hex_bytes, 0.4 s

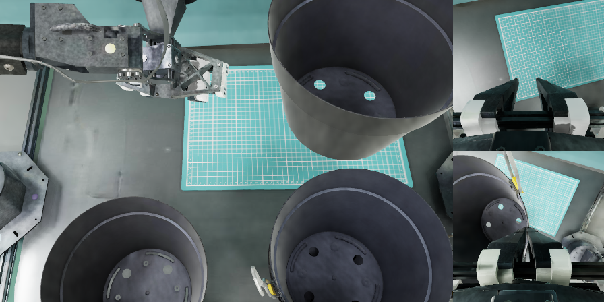R 260 341 360, -33 88 33, 91 21 37, 1. L -69 543 387, 21 89 41, 97 -14 -19, 27. Camera 767, -2 89 45, 100 2 0

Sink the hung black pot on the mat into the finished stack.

72B7607A18827DA6D8FFF8008008008008008007FA
